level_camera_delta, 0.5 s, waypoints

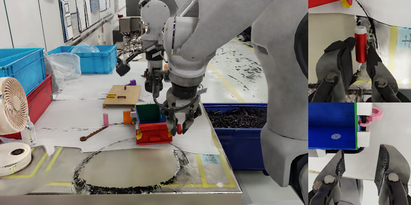R 1 299 819, 0 100 -1, -16 1 99, 38. L 65 318 605, -4 97 25, 100 6 -5, 11. Camera 400, 0 38 93, 100 0 0

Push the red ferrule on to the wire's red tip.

R500500500500500500499 L500510506499476492489
